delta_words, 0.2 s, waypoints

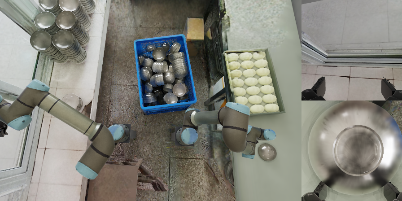R 765 1437 21, 0 100 0, -50 0 87, 87. L -803 880 64, -45 85 -28, -4 29 96, 87. Camera 1314, -3 97 22, 100 3 0

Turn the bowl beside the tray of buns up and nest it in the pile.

R left 14 up 1 near 8 tipaway 0 open 1 L up 1 near 1 tipaway 0
